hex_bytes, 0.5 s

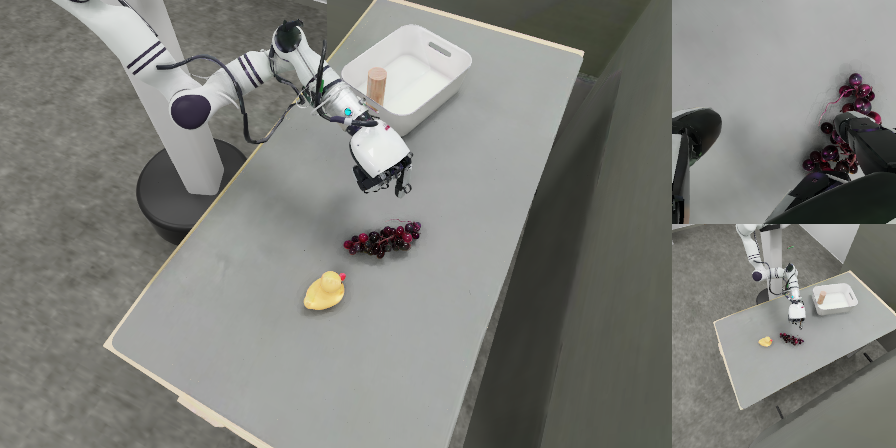R 91 712 524, 15 99 4, 59 -6 -81, 84, tips 19 13 151, 19 124 159, -2 74 89, -21 74 81, -41 76 77. Camera 816, 0 86 50, 100 0 0

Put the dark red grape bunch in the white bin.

669A1A86083681F9620DA80080080080280C800800800800800800800800800800
